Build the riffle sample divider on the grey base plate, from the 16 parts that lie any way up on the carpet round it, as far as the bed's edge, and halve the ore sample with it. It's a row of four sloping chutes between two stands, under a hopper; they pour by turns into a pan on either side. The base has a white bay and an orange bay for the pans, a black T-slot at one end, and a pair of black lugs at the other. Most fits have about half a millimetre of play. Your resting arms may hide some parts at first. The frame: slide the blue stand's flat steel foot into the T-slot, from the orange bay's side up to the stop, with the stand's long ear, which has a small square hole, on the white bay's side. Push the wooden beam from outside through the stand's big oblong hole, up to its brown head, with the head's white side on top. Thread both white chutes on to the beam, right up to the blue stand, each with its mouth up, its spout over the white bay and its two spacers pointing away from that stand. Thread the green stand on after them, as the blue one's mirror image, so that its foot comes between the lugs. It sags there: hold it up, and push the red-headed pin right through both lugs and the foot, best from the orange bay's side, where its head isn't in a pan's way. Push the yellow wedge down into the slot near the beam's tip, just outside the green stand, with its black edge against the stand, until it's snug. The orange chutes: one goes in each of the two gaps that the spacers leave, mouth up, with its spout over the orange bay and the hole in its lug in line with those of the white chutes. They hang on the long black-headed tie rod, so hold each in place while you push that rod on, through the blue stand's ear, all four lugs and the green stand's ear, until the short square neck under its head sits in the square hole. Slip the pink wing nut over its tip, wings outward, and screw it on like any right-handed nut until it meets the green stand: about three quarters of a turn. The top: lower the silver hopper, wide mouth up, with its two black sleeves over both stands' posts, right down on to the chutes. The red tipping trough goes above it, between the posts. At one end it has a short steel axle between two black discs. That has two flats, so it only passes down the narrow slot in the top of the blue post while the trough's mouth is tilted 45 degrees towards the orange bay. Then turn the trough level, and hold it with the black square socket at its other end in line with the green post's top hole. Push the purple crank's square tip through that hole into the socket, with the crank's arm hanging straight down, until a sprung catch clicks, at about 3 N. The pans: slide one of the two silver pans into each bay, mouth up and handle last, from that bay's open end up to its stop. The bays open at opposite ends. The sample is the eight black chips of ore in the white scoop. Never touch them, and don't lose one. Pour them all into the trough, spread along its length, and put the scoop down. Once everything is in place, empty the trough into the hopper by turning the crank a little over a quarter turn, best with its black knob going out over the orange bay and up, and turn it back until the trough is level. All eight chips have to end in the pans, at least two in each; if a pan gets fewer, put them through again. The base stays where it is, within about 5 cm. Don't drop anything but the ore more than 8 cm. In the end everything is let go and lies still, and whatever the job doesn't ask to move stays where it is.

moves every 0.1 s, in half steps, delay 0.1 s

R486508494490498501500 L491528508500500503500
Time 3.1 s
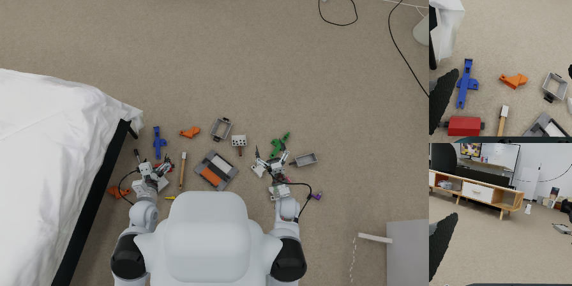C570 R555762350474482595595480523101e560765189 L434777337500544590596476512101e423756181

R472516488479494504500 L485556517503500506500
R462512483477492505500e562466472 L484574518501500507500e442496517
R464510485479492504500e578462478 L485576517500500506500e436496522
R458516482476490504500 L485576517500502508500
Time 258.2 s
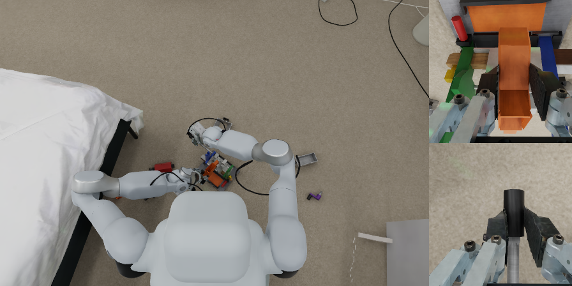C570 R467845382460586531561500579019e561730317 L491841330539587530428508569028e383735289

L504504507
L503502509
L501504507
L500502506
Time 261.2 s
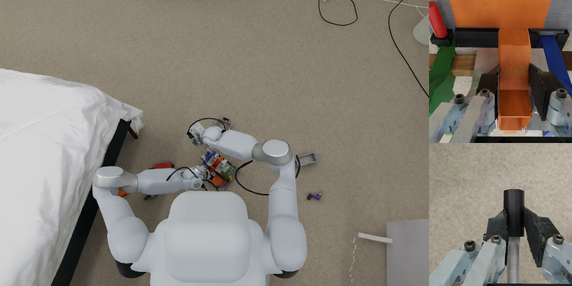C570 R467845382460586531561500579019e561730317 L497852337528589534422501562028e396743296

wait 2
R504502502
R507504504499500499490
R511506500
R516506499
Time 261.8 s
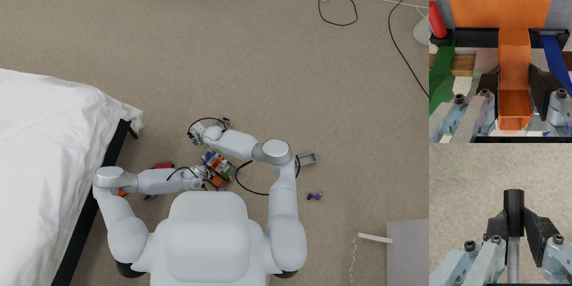C570 R468845382460586530561501579019e561730317 L497852337529589534422501562028e396744296

R519504493
R520502489
R514500492
R511500495
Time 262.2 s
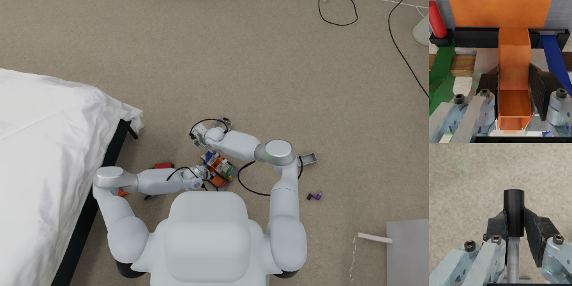C570 R471846380460587530561501579019e564729317 L497852337529589535422501562028e396744296

R511500495
R513500493e507488504
R513500493e507486504
R516500493
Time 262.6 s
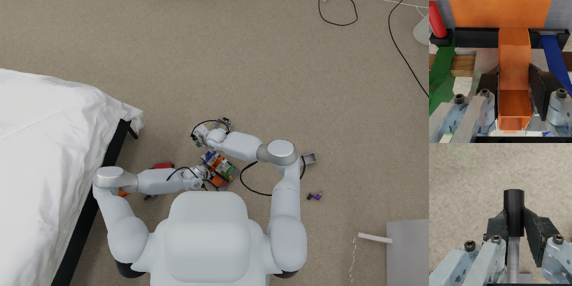C570 R473846378460587530561501579019e566728317 L497852337529589535422501562028e396744296

R514500495
R513502496
R511504497
R511506497
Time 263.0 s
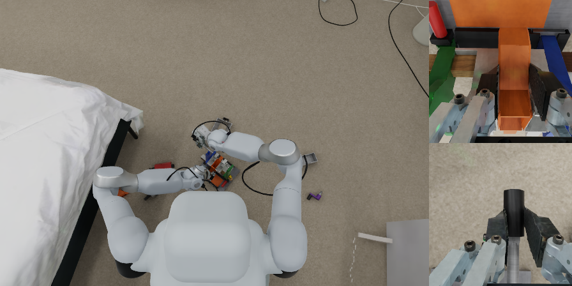C570 R473845378459586530561501579019e567727317 L497852337529589534422501562028e396744296

R510506499
R510506499
R510506499
R509504497
R507504499
R507504499
R507504499
R506504500
R506504500
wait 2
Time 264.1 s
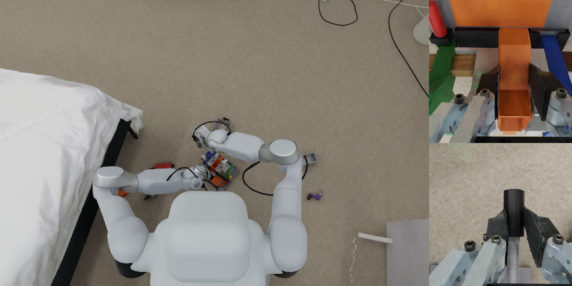C570 R474845377460587530561501579019e568727317 L497852337529589535422501562028e396744296

hold
R506500497
R510500493
R512500492
R510500490
R504498493
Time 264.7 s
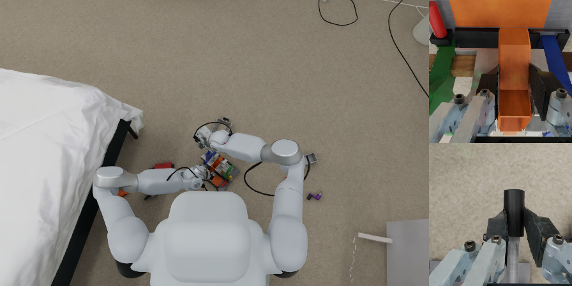C570 R476845376460587530561501579019e569727316 L497852337529589534422501562028e396744296

R504498493
R507498490
R503498492
R497498497
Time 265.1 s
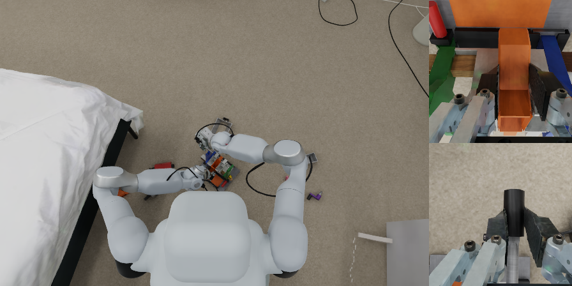C570 R478846375460587530561501579019e571727316 L497852337529589534422501562028e396744296

R496496498
R496496498
R496496498
R494496500
R494498500
R496498498
R496498498
R497498500e496492504
R497498500e496492504
hold
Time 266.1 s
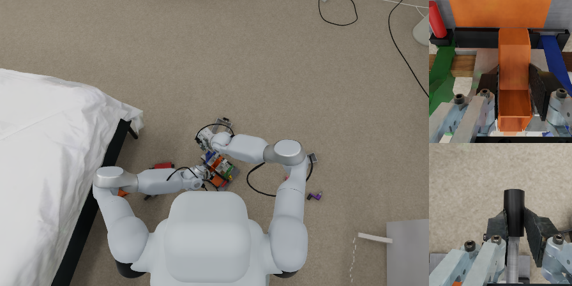C570 R478846374460587530561501579019e571726316 L497852337529589535422501562028e396744296

hold
hold
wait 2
R499498501500500500514 L500500500499500501526
R499498501500500500510 L500500500499500501526
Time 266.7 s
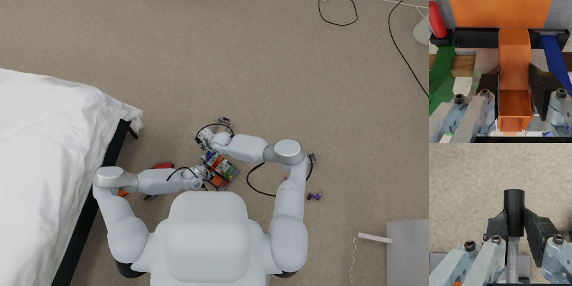C570 R478846375460587530561501579020e571726316 L496852337528590534422501562032e396744296

R497500500500500500507 L503498500500500500520
L504498502500500500506
L503498500
hold
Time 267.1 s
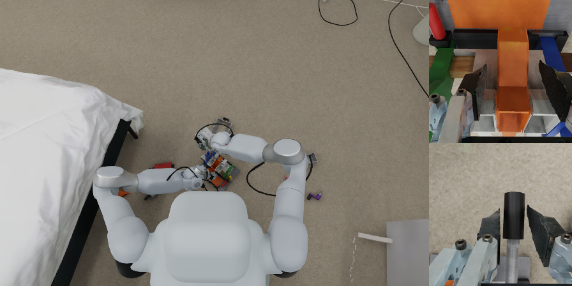C570 R478845375460587530561501579028e571726316 L497852337528590534422501562052e396743296

hold
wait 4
R503486497 L493472490
R506470497 L485446478
R506450497 L465452475501494499540
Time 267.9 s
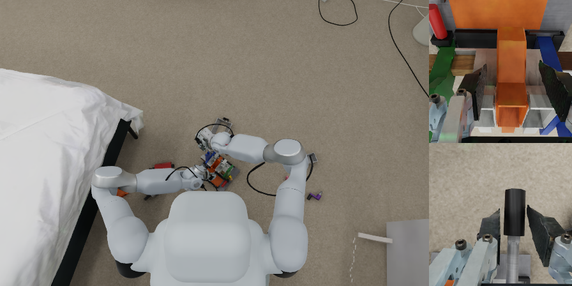C570 R479844374461587530561501579028e573724316 L494847336527590534421500562052e393742294

R504438499 L448472472501488499540
R503440494 L441488470500486500538
R499464496 L444498473500486497520
R496486498 L438506476500482497509
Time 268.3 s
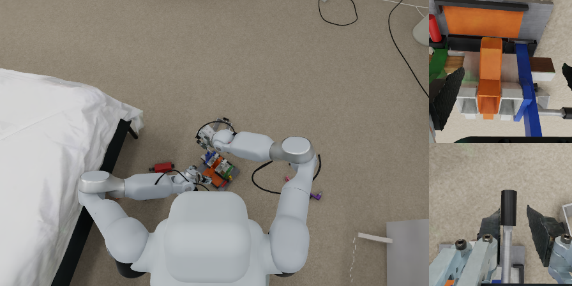C570 R480834373461587530561500579028e577719317 L483843332524589538416500554099e384738288

R497494500e493480510 L430512476500482500500
R499496501e491476511 L459508481500490500500
R500494503 L458508482500488500500
L444510479500484500500
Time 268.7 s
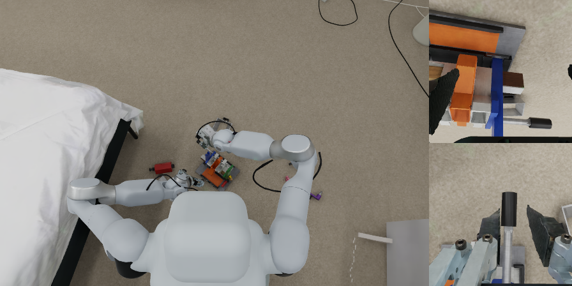C570 R480834373461587530561500579028e576717318 L472844329521589541410500544101e378736281

R497496500 L427514475499482501500
L457510483500488500500
Re491484508 L455510482500488500500
Re490482510 L443510477500484500500
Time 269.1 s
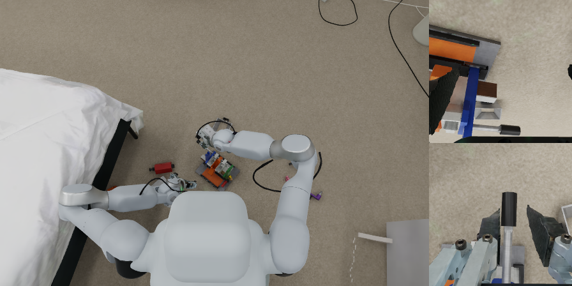C570 R480834373460587530562501579028e576716318 L461846326516589544406500534101e373733275

L426514474500482500500
L457510480500490500500e482494467
L457510480499490501500e484496468
L445508483500484500500
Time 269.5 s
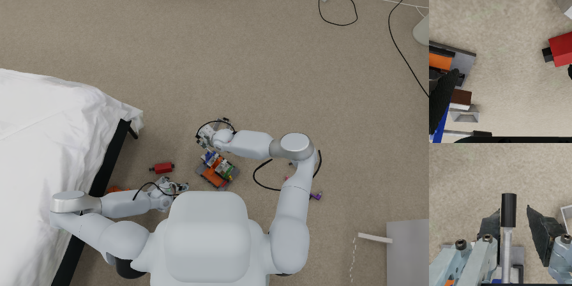C570 R480834373461587530561500579028e575715319 L450848323511588545403500525101e368731269

L427512478500480500500
L457510483500488500500
L457510483500488500500
Re493490504 L442510483501484499500
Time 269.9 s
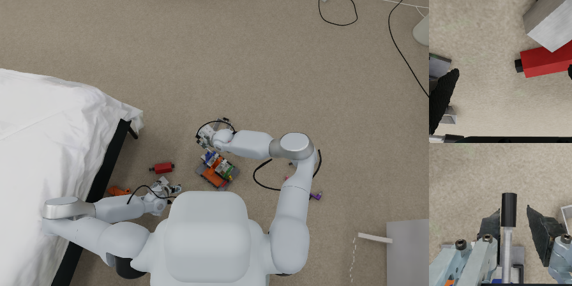C570 R480834373460587530561500579028e575714319 L439849320506588547401500513101e365728264

Re493488504 L426514477500480500500
L454510483500488500500
L455508485500488500500
L441510484500484500500
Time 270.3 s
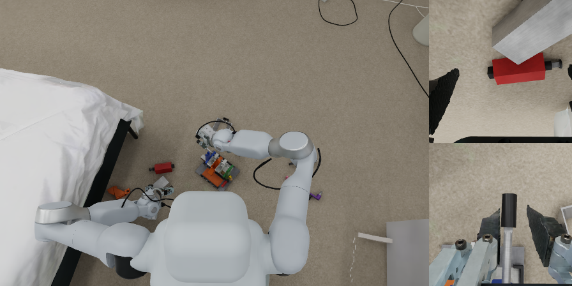C570 R480834373460587530561500579028e574713319 L427850317501588548400500502101e362724259

L424514478501482501500
L454510486501488501500
L454510483499488501500
L441510484500484500500
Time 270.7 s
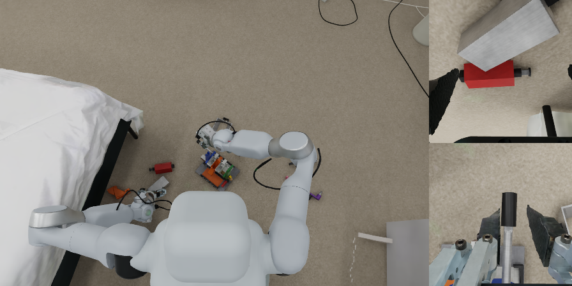C570 R480834373460587530561500579028e574713319 L417852314496588548400500492101e361721256

L423512480501480501500
L451508486501488501500e493492479
L452508485500490500500e493492479
L441510484501484499500
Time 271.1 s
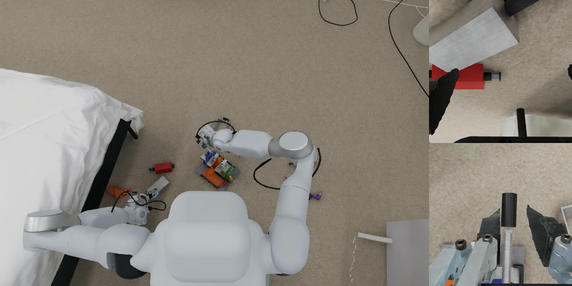C570 R480834373460587530561500579028e574713319 L405854311491587548402501481101e359718252

L421512478501480501500
L452508485501488501500
L451508486501488501500
L441510484500484500500
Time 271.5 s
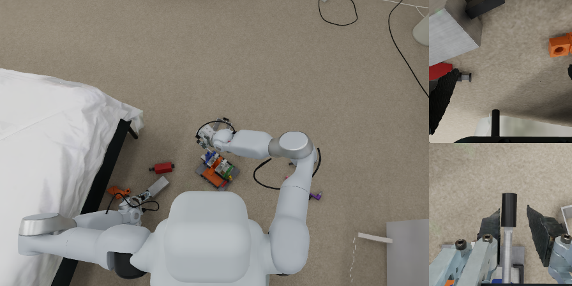C570 R480834373460587530561500579028e574713319 L394855308486587548405501470101e358716250

L427512481500484503500
L451506489501488501500
L459506489500490500500
L461506490500490500500
